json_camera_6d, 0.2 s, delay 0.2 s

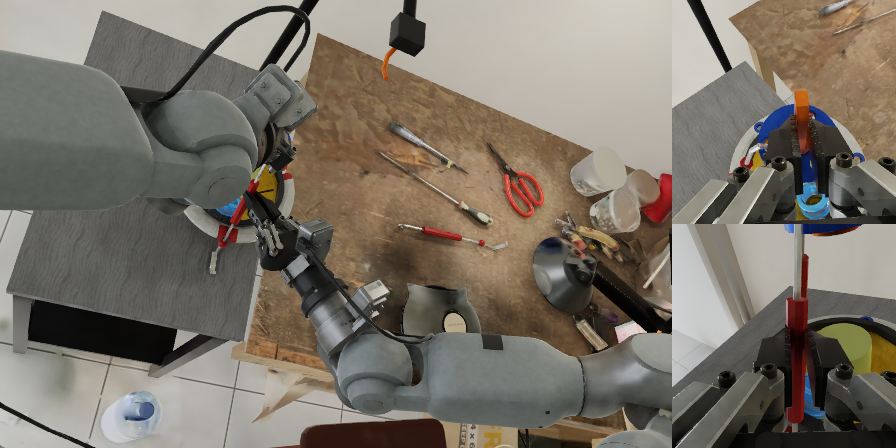R -120 -41 857, -57 -75 33, 69 -23 68, 12. L -76 -122 809, 11 -18 98, 66 75 6, 6. Camera 926, 44 -32 -84
{"right": {"position": [-0.120, -0.041, 0.857], "rotation": [0.438, -0.617, -0.654, 0.694, -0.231, 0.682], "gripper": 0.012}, "left": {"position": [-0.076, -0.122, 0.809], "rotation": [0.745, -0.635, -0.204, 0.657, 0.751, 0.064], "gripper": 0.006}}

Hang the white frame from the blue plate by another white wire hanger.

{"right": {"position": [-0.120, -0.040, 0.860], "rotation": [0.446, -0.606, -0.659, 0.698, -0.226, 0.680], "gripper": 0.024}, "left": {"position": [-0.076, -0.122, 0.809], "rotation": [0.745, -0.636, -0.204, 0.658, 0.750, 0.064], "gripper": 0.000}}
